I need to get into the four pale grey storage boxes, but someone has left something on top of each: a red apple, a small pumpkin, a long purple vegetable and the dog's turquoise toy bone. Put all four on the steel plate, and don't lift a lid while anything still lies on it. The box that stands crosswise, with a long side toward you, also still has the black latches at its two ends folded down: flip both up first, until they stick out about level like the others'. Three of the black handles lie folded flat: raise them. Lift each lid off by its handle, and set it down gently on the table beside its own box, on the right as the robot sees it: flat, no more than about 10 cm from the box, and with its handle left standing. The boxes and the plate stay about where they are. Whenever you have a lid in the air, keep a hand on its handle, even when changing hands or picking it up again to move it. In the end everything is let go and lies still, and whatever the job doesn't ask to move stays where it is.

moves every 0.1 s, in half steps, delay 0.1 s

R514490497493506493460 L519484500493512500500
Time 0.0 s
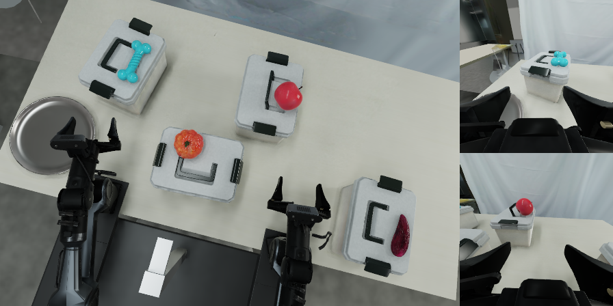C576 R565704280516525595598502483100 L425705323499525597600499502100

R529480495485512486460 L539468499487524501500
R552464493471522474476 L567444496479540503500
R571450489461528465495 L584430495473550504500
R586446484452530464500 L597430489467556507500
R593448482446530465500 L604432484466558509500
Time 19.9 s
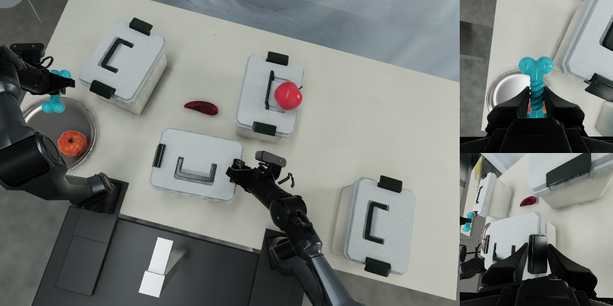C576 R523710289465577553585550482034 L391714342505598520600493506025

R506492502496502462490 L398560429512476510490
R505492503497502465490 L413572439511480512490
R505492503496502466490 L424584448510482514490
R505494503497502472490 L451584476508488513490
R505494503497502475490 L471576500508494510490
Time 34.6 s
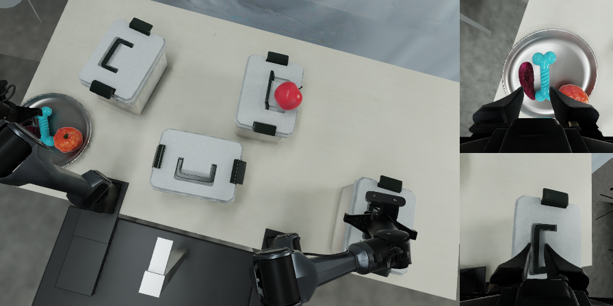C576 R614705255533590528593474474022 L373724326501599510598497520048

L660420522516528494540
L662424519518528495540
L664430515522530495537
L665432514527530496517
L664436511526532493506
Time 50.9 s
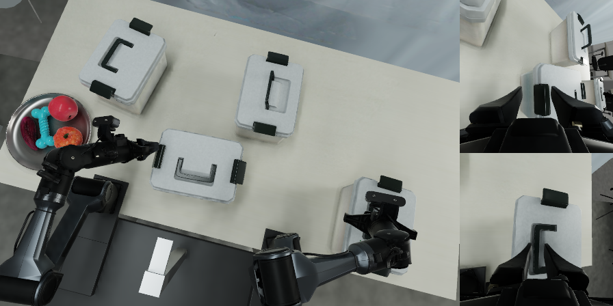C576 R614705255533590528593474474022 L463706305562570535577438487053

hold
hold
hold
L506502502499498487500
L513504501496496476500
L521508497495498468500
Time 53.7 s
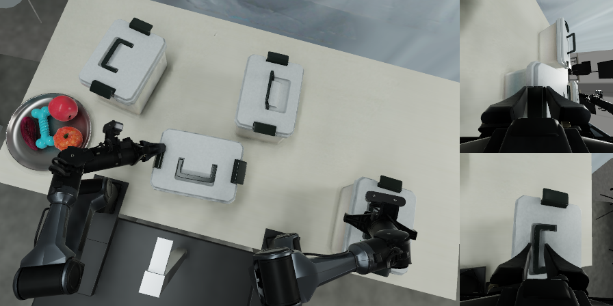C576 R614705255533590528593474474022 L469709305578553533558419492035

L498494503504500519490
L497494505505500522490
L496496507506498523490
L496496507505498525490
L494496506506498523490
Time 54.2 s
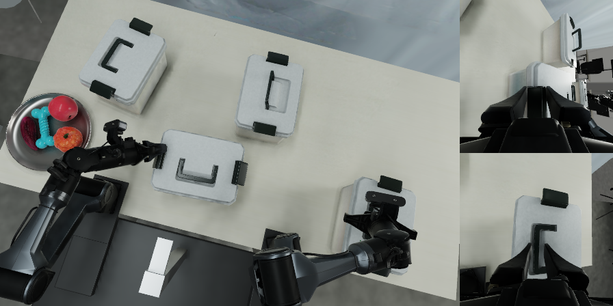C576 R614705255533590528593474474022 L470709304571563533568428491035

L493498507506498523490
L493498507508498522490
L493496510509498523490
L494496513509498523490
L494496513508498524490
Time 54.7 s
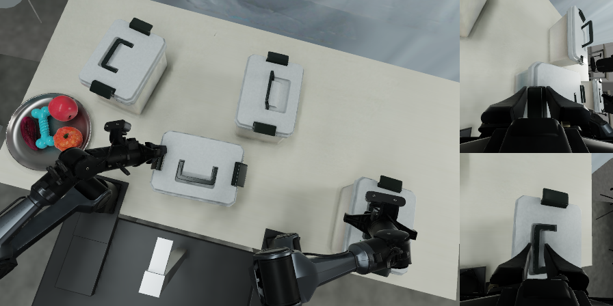C576 R614705255533590528593474474022 L469709304560572534579439489035

L496494514509498527490
L497492515510498528490
L496490514512498536490
L494490513513498542490
L495492511513498546490
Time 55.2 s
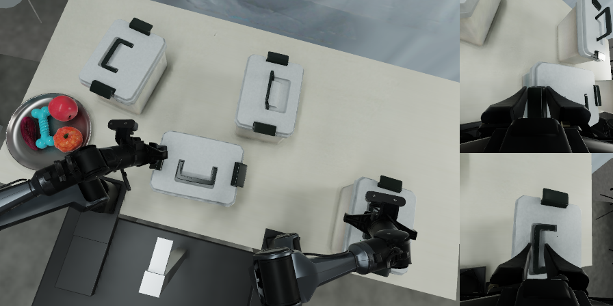C576 R614705255533590528593474474022 L469709304544582537590458486035

L493494510515498548490
L493494510515498548490
L493494510514498545490
L493494510513498539490
L493494510512498536490
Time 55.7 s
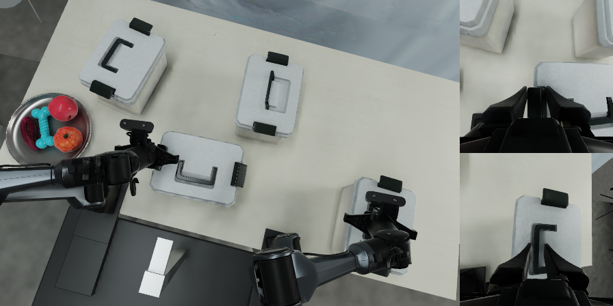C576 R614705255533590528593474474022 L469709304517589542598489484035

L495494511508498524490
L496496509506498513490
L498496511506498506490
L497498508505498503490
L497498508505498503490
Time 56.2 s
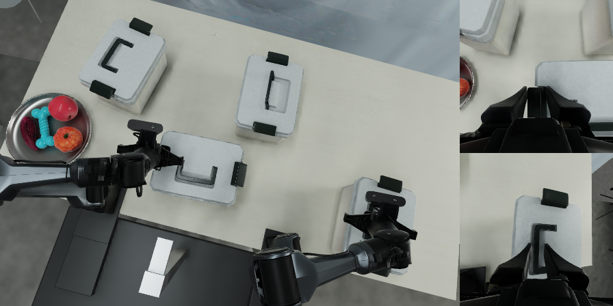C576 R614705255533590528593474474022 L469709304509590544599498484035

L498498511505498503490
L499498509
L498498506
L500498504
L501496503
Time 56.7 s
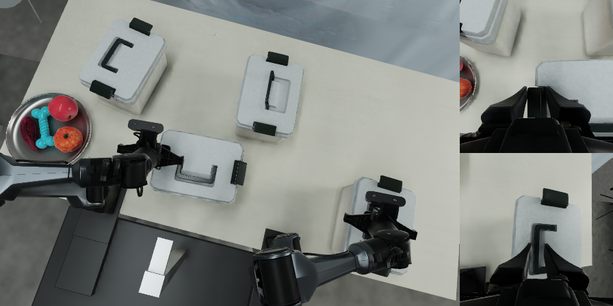C576 R614705255533590528593474474022 L469709305507589545599500484035

hold
hold
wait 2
R500514500 L500500500500502500515
R501526498 L500500500500502500515
R503530499 L507484493500514493509
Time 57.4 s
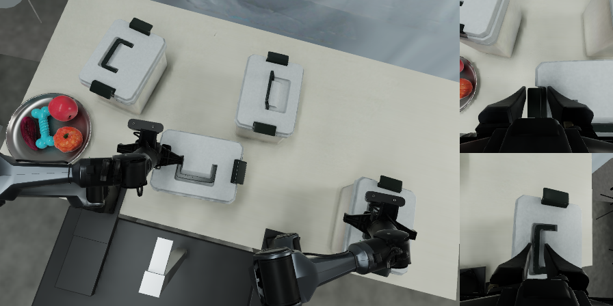C576 R614706255533590528593474474022 L469709305507589546599500484048

R507526500 L514468485498528484500
R507516500 L529458474499548487500
R506510499 L541456462498564492500
R503506499 L550460456500572496500
R500506500 L552462453502578497500
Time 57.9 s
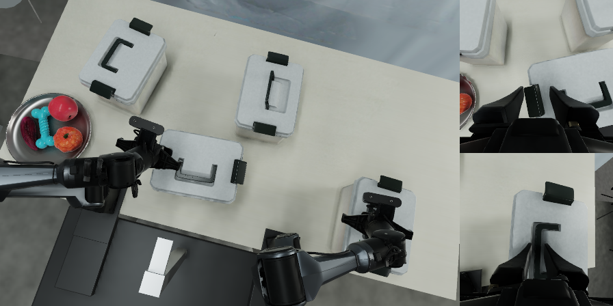C576 R615709255534590529593474474022 L473701301523588542590497456048

R500506500 L550466452504578498500
R500506500 L551466450507578497500
R500506500 L550468449510578495474
R498506499 L550470449512578493474
R498504499 L550472452515578491487
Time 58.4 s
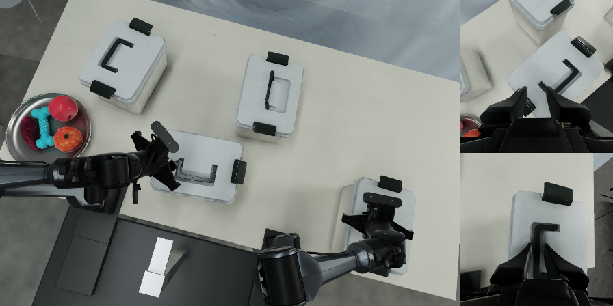C576 R615709255534589529593473473022 L481695293541586530555503417024

R498504499 L551474450518576490500
R498504499 L554478449519574489500
L558482447522574488500
L559508450523572486500
L559532450523568486500
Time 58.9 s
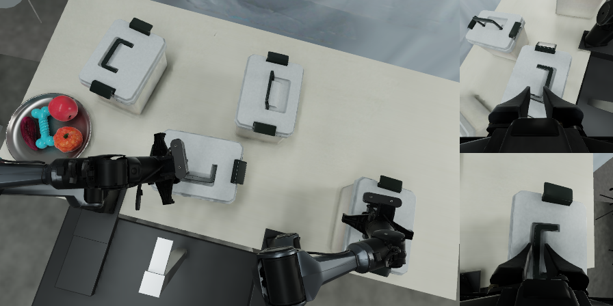C576 R615709255534589529593473473022 L491692285557580518508517402023

L537564465516550489500
L518582476510534492500
L507558485502516494500
L507528490499506494500
L509506494496502495500
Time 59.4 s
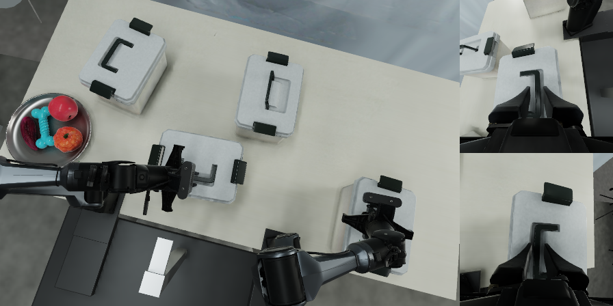C576 R615709255534589529593473473022 L494704280562577511484526405023

L507502493496500495500
L506502494
L504502493
L503504495
L502504497
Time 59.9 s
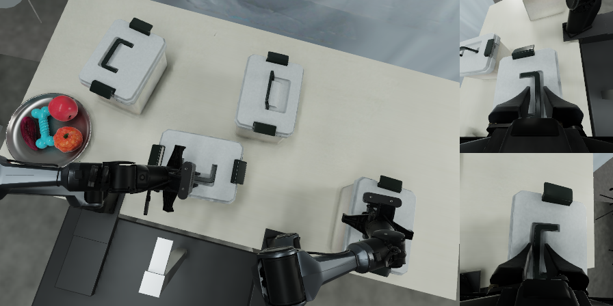C576 R615709255534589529593473473022 L494704280564576510485526405023

hold
hold
hold
hold
R498498499500500500484 L501512503
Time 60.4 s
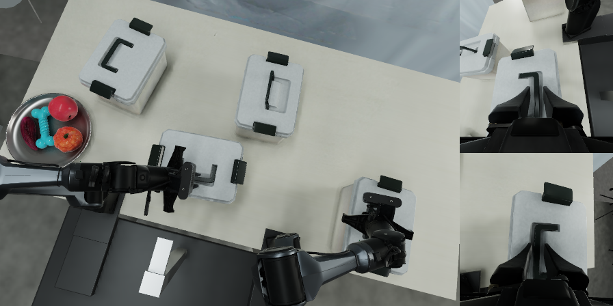C576 R615709255534589529593473473022 L495704280564576510485525404023

R497496501500500500484 L502522504500498500500
R500496500500500500493 L502526504
R500496500500500500493 L503524507
R500490500504500517493 L502514508
R500482500510500533490 L501508506
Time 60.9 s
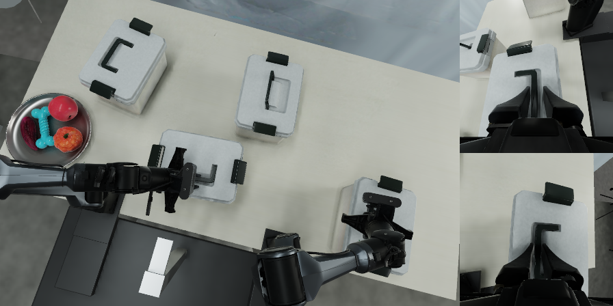C576 R615709255533590529593474473014 L495709280564576509486523404023

R503474499513500542490 L501504503
R503472502516500546490
R503478502511498531490 L498502503
R501484503506498516490 L498502503
R499492502503498507515 L498502503
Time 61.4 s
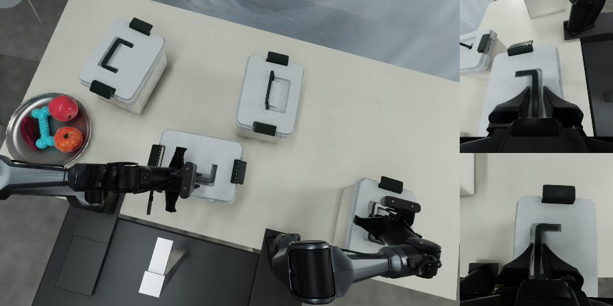C576 R616707255511593535596499472014 L495709280565576510486524404023

R501492503501500503515
R503496502493500474510
R506496502485500445500
R510494499480500425500
R514486500479500418500
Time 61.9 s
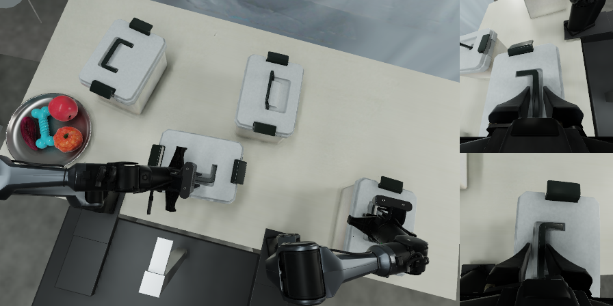C576 R614709255527592530594481473027 L495709281565576510486525404023

R513482501484500433500
R512486500489500450500
R510490499494500472500
R506492499497500486500
R502494501
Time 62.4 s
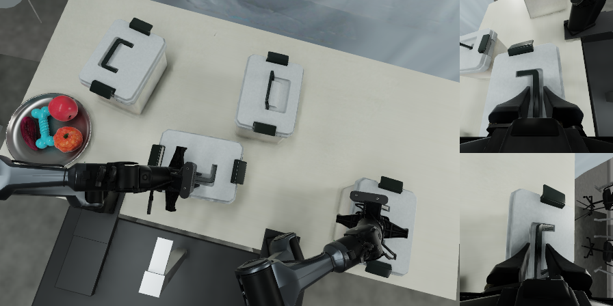C576 R616708255554581523584451476027 L495709281565576510486525404023

R500494500
R499494502
R499494502
R499494502
R499496502
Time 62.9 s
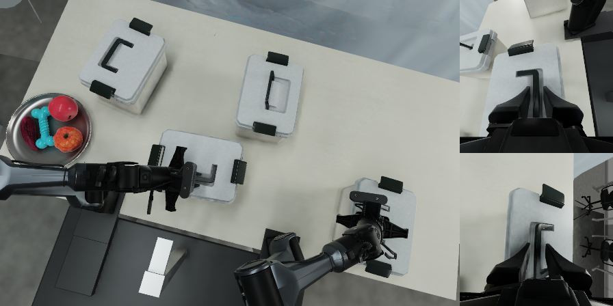C576 R616708254555580522583450476027 L495709281565576510486525404023

R501496503
R502496501
R502496501
R502496501
R502496501
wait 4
R506498499500500500479 L499500502500500500484
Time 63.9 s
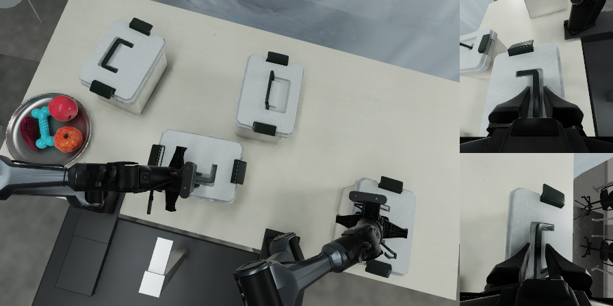C576 R616708254555580522583449477027 L495709281565576510486525404023

R510500499500498500479 L501500503500502500484
R509500501500498500492 L502498501500502500494
R509498501501500498493 L502498501500500500494
R509492501503500509493 L502492501487500501494
R509488501508502522493 L502486504472500503490
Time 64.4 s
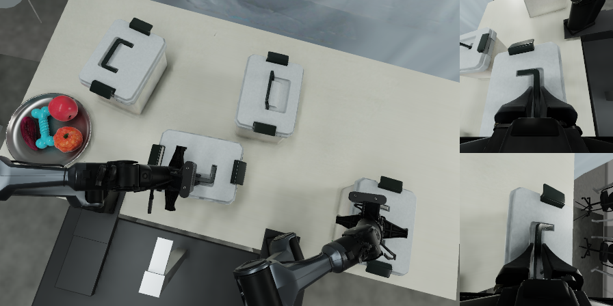C576 R616708254554581523584450478014 L495709281564577509486523404014

R509484501509500530490 L502482504461502506490
R508484503512500534490 L504480500456502505490
R506484502513500535490 L504480500452502505490
R506484502514500538490 L503480502449502505490
R506486502512500536490 L505480503451502506490
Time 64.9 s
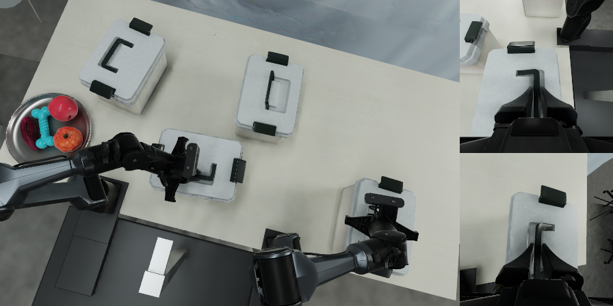C576 R617705254533590529593474475014 L495705283559579484485491401014

R505488503512500536490 L504482505452500505490
R505488503512500534490 L506482506453500506490
R506488502510500533490 L505484508456500505490
R505492503508500522490 L504488505472498503490
R503496502505502510490 L503494502487498501490
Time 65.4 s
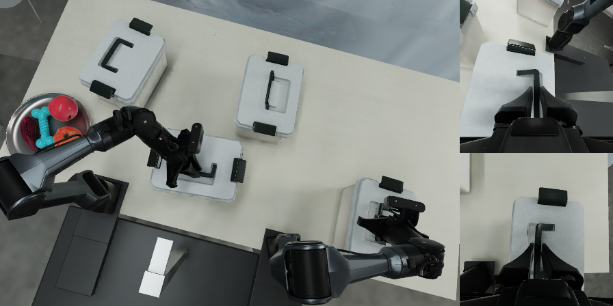C576 R618703254513593534596496473014 L495702285556573460487461409014

R503498502504502505515 L503496502496498500516
R503498502503502502515 L502496504498498499516
R507506500498502489510 L502504501519500496511
R513516499495500475500 L502510501539498492500
R516524498492500464500 L501514503553498489500
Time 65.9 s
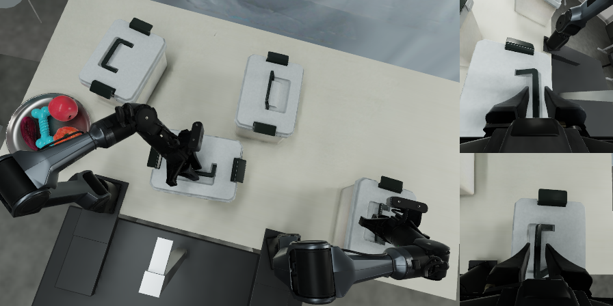C576 R618704254516593534596494472027 L495703283556574463486464408028

R517526496488500459500 L501514510560498489500
R514518497491498470500 L503510514563498488500
R512508496492498483500 L504506517564496486500
R512494496495498492500 L504502519562496485500
R513488494 L506498520563496484500
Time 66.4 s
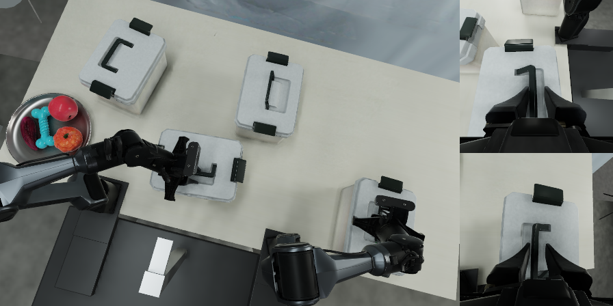C576 R620707254531590530594477473027 L494708283559580494484504401028

R515482495502500501500 L507492519542498487500
R512478496504498505500 L510486518525498487500
R513482494508498513500 L511480516509500489500
R515484495512498518500 L511472516504500491500
R517488496514498519494 L510466518494500494500
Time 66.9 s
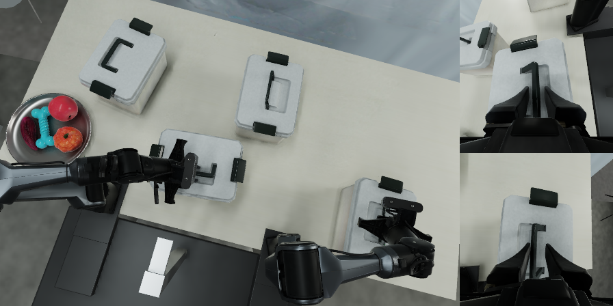C576 R622703253526591533595482474027 L494709286561579508485521403028

R517490496514498519494 L511462516484500495500
R517496496510500514491 L512464518471502498500
R517500496508500510494 L511468519462502499500
R513502499504500505500 L512474522460502500493
R510502499 L514478523458502502494
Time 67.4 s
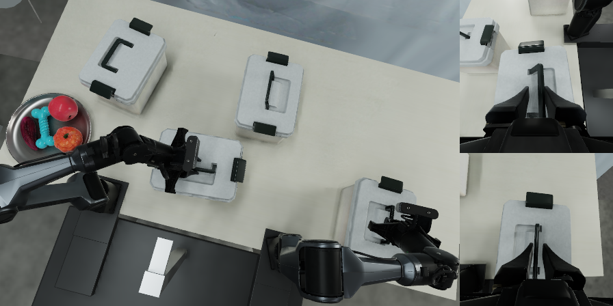C576 R625702252518590539596492473017 L495704289559580491485499401025

R506502499 L513486525469502499492
R506502499 L510492525479500499494
R504500500 L508494517492500497500
R503500499 L507494512
L506494509
